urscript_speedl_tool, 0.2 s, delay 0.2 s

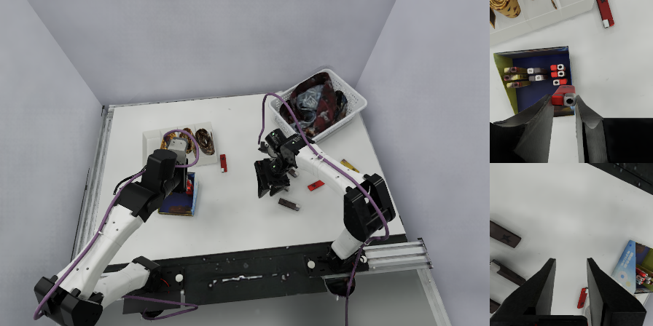R 57 870 368, -43 90 -5, -85 -43 -30, 40. L -211 782 386, 13 66 74, 99 -2 -16, 23. Camera 987, -1 87 48, 100 2 0

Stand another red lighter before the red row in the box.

speedl(in_tool([0.047, -0.074, 0.027, 0.40, 0.19, -1.32]), a=5) # right
rq_move(140) # right
speedl(in_tool([0.005, 0.002, 0.000, -0.01, 0.03, 0.01]), a=5) # left
rq_move(223) # left
